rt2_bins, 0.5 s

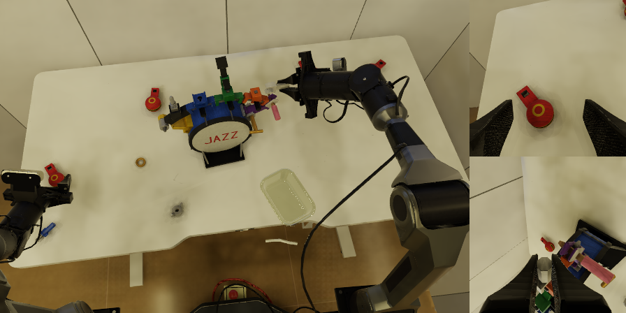R 483 -166 205, 53 58 -62, -70 -12 -70, 14. L 342 419 75, 82 -1 -57, -10 -99 -12, 73. Camera -7 -15 868, 43 -3 -90, -7 -100 -1

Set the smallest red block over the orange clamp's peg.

0 128 128 128 128 128 128 255 117 137 120 117 136 147 67
